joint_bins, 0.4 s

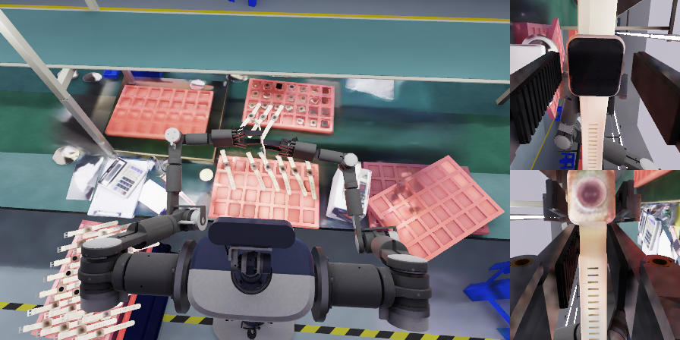R joints -67 80 82 -83 99 74 15, 544 -26 302, 17 99 0, 1 0 -100, 20. L joints -121 -109 85 -83 -69 88 -22, 577 6 304, 9 -100 0, 0 0 100, 50. Camera -102 -15 1280, 47 3 -88, 5 -100 0

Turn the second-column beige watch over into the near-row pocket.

128 128 128 128 128 128 128 54 130 134 137 127 121 121 125 125
